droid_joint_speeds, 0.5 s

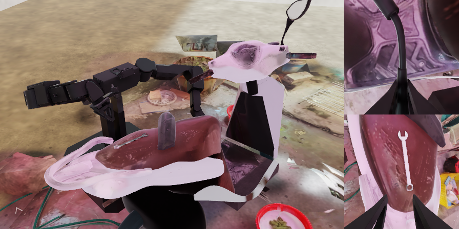R joints -142 60 116 -80 -100 66 73, 535 -338 980, 45 24 -86, 89 -11 44, 39. L joints 63 -60 -105 95 82 27 -29, 545 354 456, 42 -1 -91, -27 -96 -11, 14. Torso joints 229. Base. Camera 1513 -923 1757, -59 58 -56, 70 71 0

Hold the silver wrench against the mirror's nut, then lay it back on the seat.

[-0.02, 0.00, 0.00, 0.00, 0.00, 0.00, 0.00, 0.60, -0.18, 0.58, 0.43, -0.89, 0.36, 0.14, -0.01, 1.00, 0.000, 0.000, 0.000, 0.000]
